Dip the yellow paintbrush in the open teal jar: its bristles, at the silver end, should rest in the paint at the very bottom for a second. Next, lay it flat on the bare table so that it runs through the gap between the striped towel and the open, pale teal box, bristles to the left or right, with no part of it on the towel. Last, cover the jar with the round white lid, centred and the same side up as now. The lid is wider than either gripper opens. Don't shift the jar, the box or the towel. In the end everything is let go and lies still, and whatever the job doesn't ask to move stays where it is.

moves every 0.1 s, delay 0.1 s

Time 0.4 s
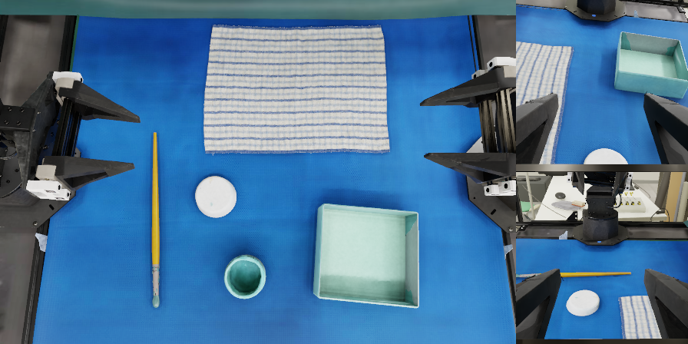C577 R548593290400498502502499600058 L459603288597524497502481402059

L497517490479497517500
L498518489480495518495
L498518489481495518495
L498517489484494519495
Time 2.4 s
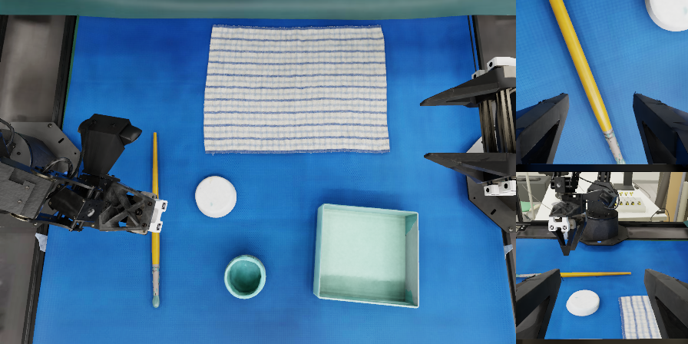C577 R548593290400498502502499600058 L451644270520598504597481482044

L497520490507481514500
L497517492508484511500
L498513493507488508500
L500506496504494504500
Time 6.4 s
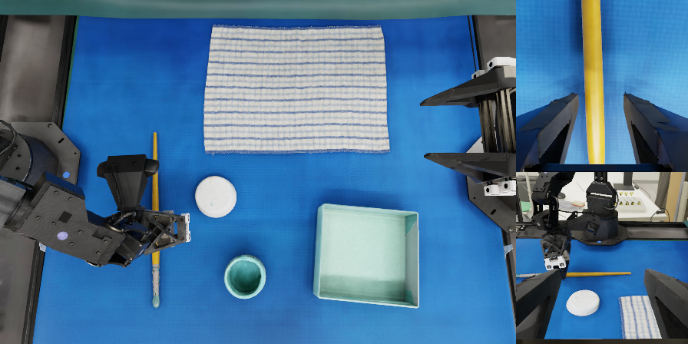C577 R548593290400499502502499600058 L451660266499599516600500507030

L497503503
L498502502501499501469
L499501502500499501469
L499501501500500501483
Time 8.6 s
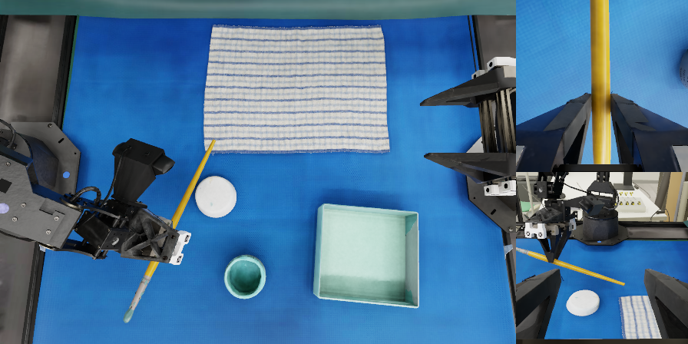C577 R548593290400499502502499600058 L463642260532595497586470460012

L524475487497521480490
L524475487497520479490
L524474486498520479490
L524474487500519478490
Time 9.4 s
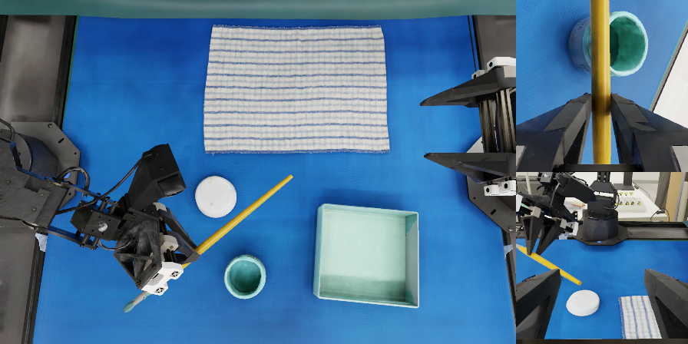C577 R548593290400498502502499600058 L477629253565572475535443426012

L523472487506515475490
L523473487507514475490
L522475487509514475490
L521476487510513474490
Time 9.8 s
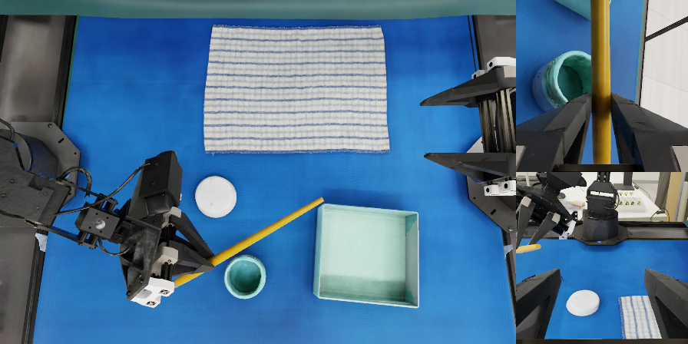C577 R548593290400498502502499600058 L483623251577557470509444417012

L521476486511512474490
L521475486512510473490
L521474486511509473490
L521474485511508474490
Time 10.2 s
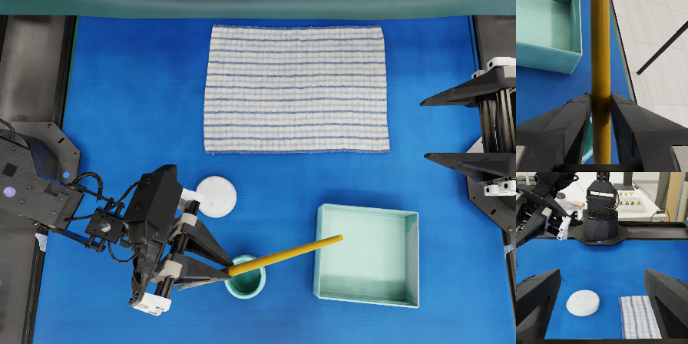C577 R548593290400498502502499600058 L490616248586537466482460410012

L520473484511507473490
L521471483512506472490
L521468482511506472490
L517471484509504476490
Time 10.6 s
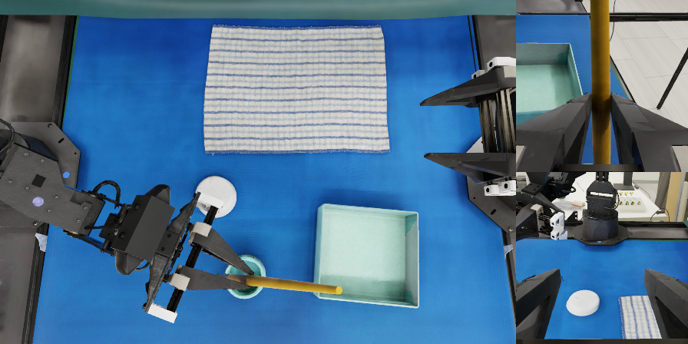C577 R548593290400498502502499600058 L497611245592517464467484407012

L514474485507503480490
L509480488503502487490
L505483490500502492490
L502486492499502495490
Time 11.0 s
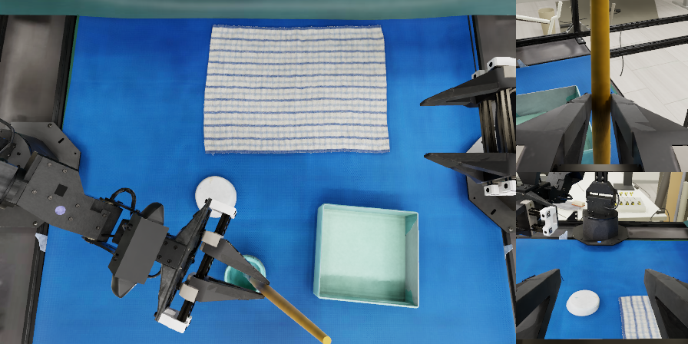C577 R548593290400498502502499600058 L501608243593505463463498407012

L501486492498502496490
L501487492498501496490
L501487492498501496490
L501491494499501497490
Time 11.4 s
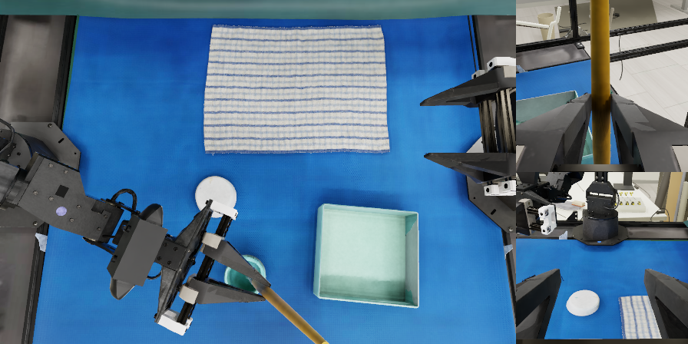C577 R548593290400498502502499600058 L501606242592502462462499407012

L501494496
L500497499
L500498499
hold
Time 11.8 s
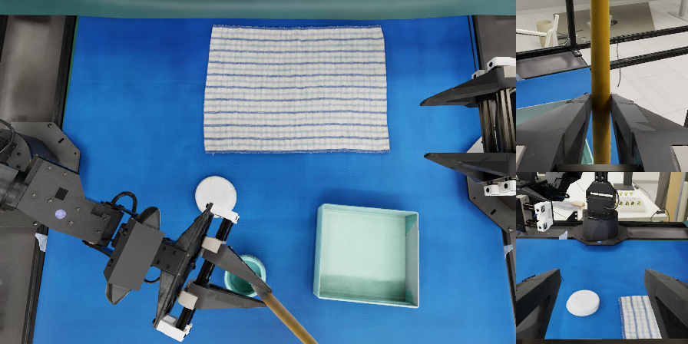C577 R548593290400498502502499600058 L501604241592501462462499408012

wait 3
L499503500
L498506499
L498509499
L497512501
L497514502
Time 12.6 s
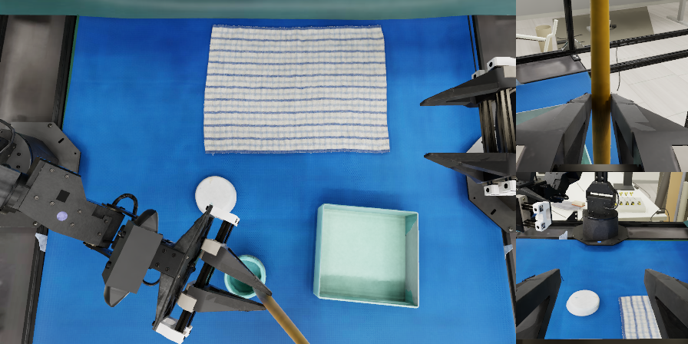C577 R548593290400498502502499600058 L501604241592499461461499408012

L497514502
L497515502
L496516502
L496515502
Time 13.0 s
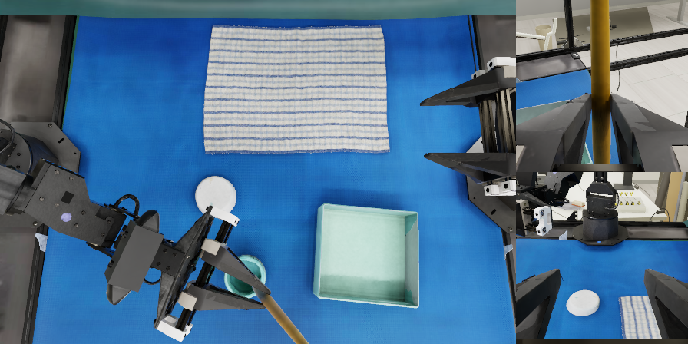C577 R548593290400498502502499600058 L501607241592499461461499408012

L496515502
L497516502
L497515502
L496515502
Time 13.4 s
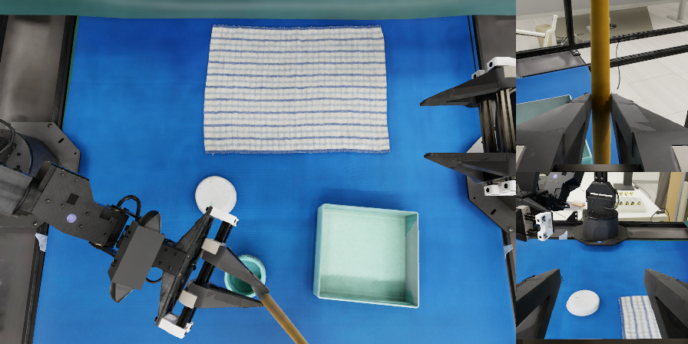C577 R548593290400498502502499600058 L501610241592499461461499408012

L496515502
L496515502
L497515503
L496515503
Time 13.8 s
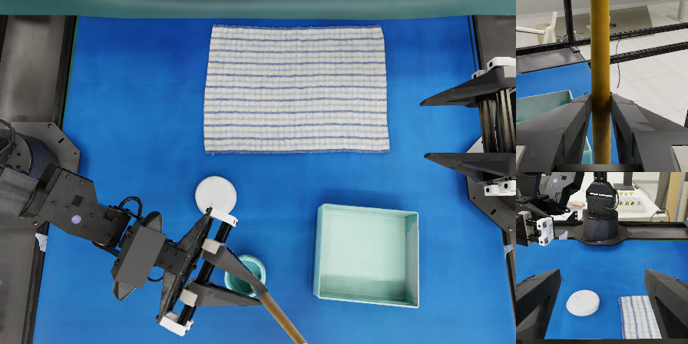C577 R548593290400498502502499600058 L500612241592498461461499408012

L496514503
L496514503
L496515503
L496514503
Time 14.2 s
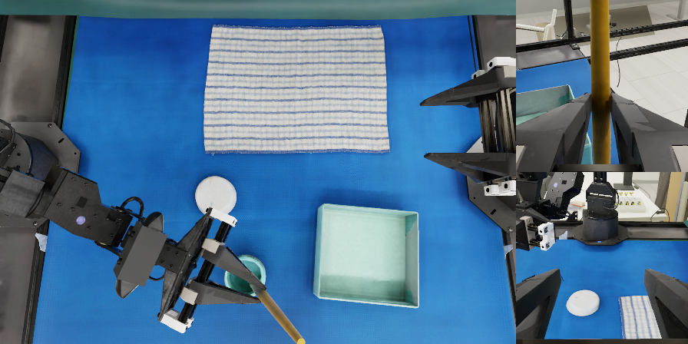C577 R548593290400498502502499600058 L500615241592498461461499408012

L496514503
L496516503
L496515503
L496515503
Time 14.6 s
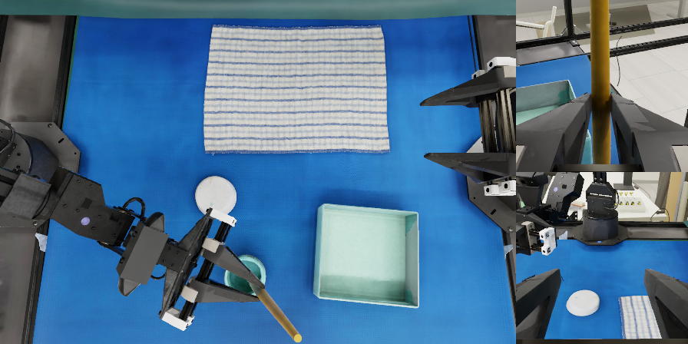C577 R548593290400498502502499600058 L499617241592498461461499408012

L496514503
L496513503
L496512503
L496512503
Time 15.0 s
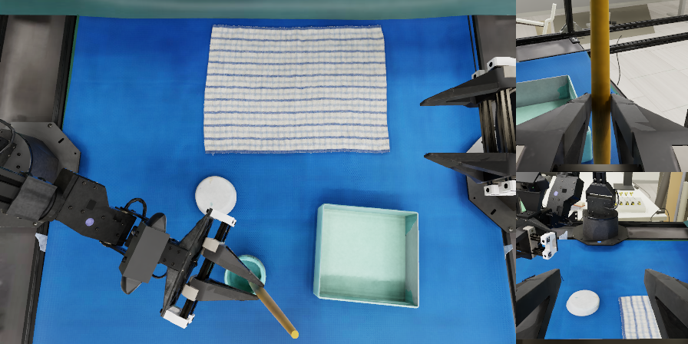C577 R548593290400498502502499600058 L499620242592498461461499408012

L496512503
L496512503
L496513503
L495513503
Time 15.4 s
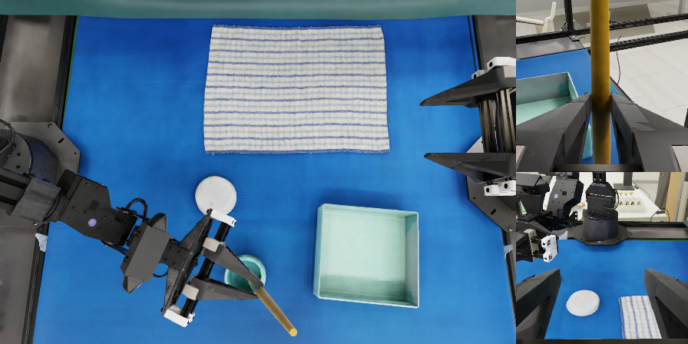C577 R548593290400498502502499600058 L499621242592498461461499408012

L495513503
L496512503
L496512503
L496512503
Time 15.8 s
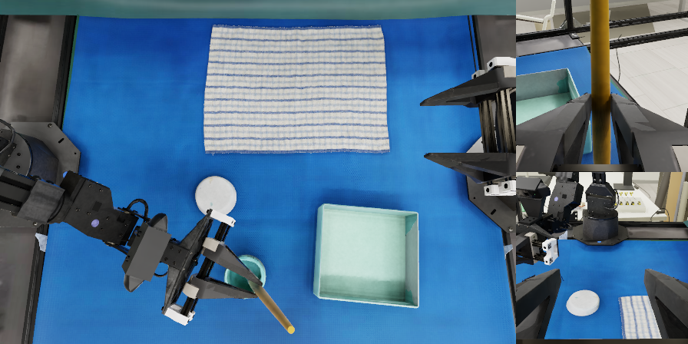C577 R548593290400498502502499600058 L499623242592498461461499408012

L495513503
L495513503
L495512503
L500500500500500500490
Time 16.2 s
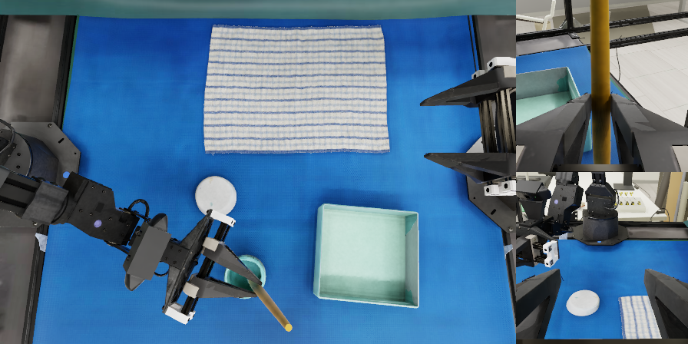C577 R548593290400498502502499600058 L498624242592497461461499408012

hold
hold
hold
hold
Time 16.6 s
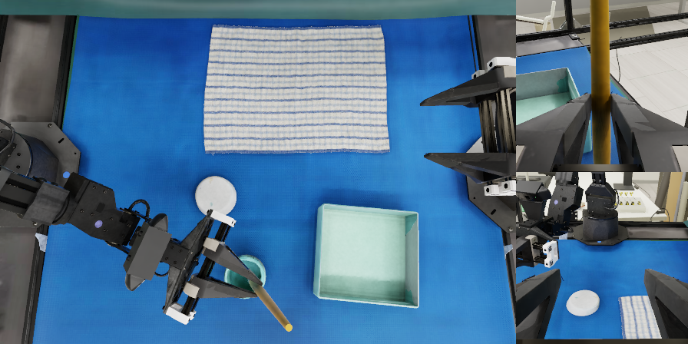C577 R548593290400498502502499600058 L499624242592498461461499408012

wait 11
L501488499
L503476499
L505458497
L508446496499500497490
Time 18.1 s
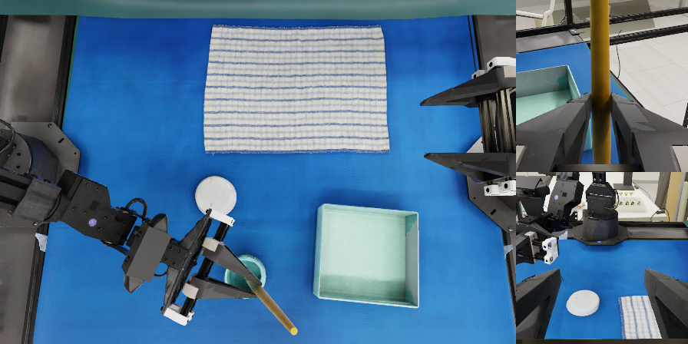C577 R548593290400498502502499600058 L499620242592501461461499408012

L496448505500499500490
L482458515502499504490
L472475522503498506490
L468490525503497508490
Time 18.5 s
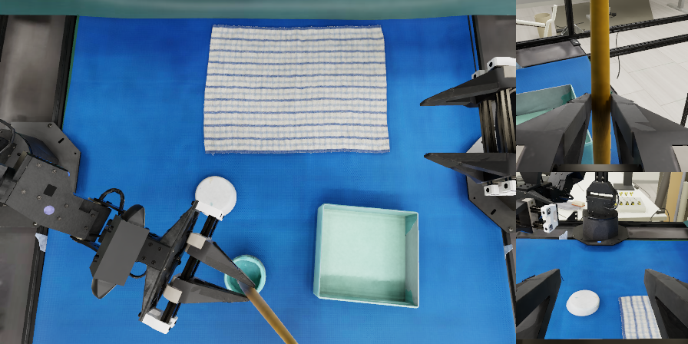C577 R548593290400498502502499600058 L493606244592506461461500408012

L468499527503497509490
L481499519502498505490
L486504524503496508490
L485510529504494513490
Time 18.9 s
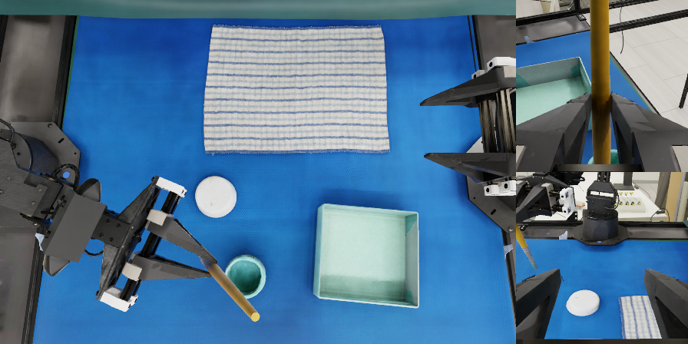C577 R548593290400498502502499600058 L484607251592517463463500407012

L489508526503494511490
L500513524503493513490
L508517525504492516490
L519520527505491518490
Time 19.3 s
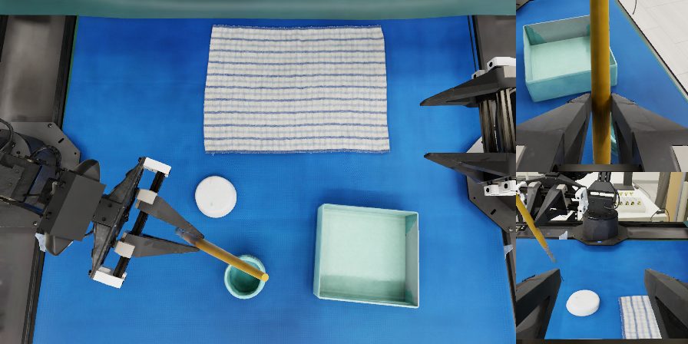C577 R548593290400498502502499600058 L480612258590532470468500405012

L527520527505491518490
L522513518503494512490
L525512515502494511490
L531515515502494513490
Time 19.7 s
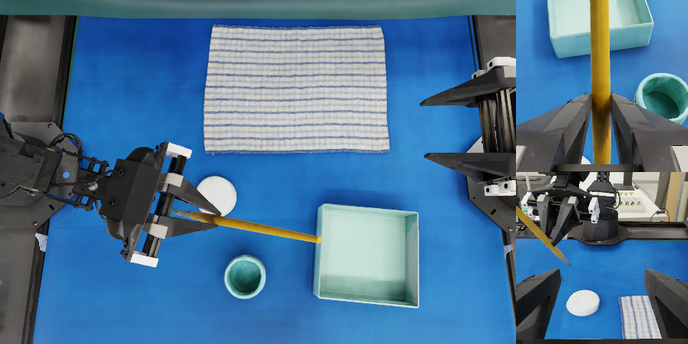C577 R548593290400498502502499600058 L486620266582553481477500403012

L530513515501494511490
L531514516501494511490
L534517516501494513490
L533516515502494512490
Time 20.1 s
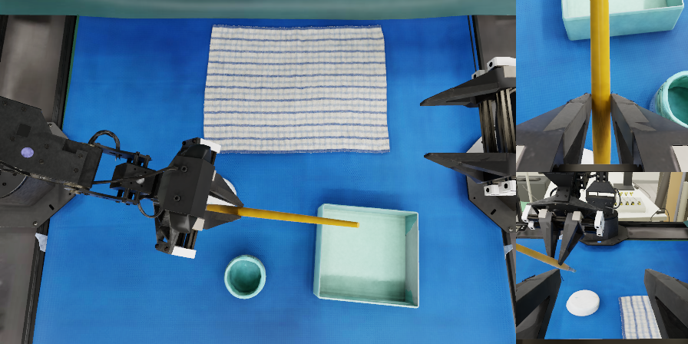C577 R548593290400498502502499600058 L494627270573567487482500402012

L534515516502494512490
L536516517502495513490
L534515516501495512490
L535515517501495512490
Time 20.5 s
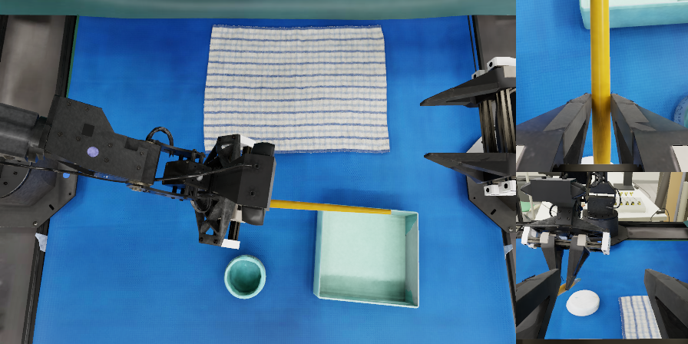C577 R548593290400498502502499600058 L503633274562578492487500401012

L536517517502495513490
L534514516501495512490
L534515518501495512490
L536515518500494512490
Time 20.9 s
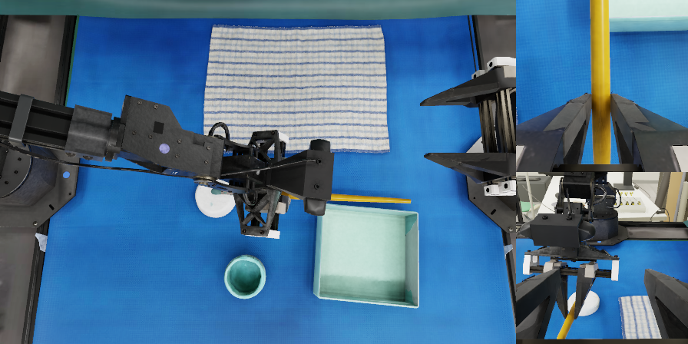C577 R548593290400498502502499600058 L514641278545589496491500400012

L534514517500495511490
L534513518500495512490
L536513518501495513490
L533512518501495511490
